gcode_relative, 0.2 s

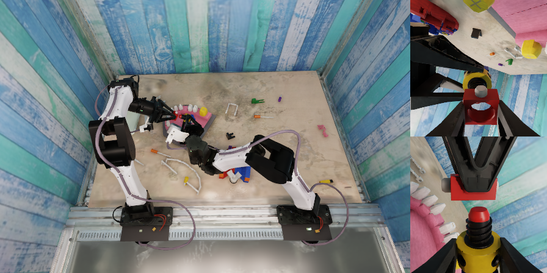R 351 145 156, 97 24 -3, 15 -48 86, 36. L 358 202 182, 5 -84 -54, 92 25 -30, 28. Camera -176 59 924, 50 1 -86, -1 -100 -2

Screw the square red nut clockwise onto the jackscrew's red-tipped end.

T1 G91 G1 X0.1 Y0.2 Z0.3 A0.0 B0.0 C0.0 S0.0
T2 G91 G1 X-0.6 Y-0.3 Z0.6 A0.0 B-0.1 C0.1 S17.1
